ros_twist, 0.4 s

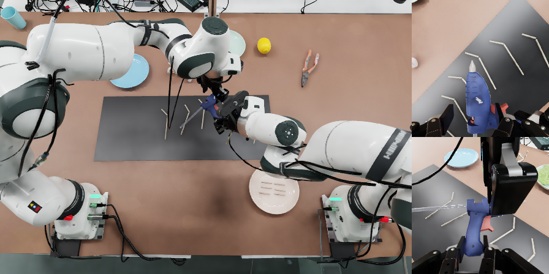R 308 -16 155, 49 47 -73, 69 -73 -1, 32. L 390 16 176, 0 0 -100, -68 -73 0, 66. Camera -105 33 1017, 36 0 -93, 1 -100 0

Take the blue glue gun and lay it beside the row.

right_twist: {linear: {x: 0.000, y: 0.000, z: 0.000}, angular: {x: 0.00, y: 0.00, z: 0.00}}
right_gripper: {position: 0.000}
left_twist: {linear: {x: -0.001, y: 0.001, z: -0.022}, angular: {x: 0.00, y: 0.00, z: 0.00}}
left_gripper: {position: 0.066}
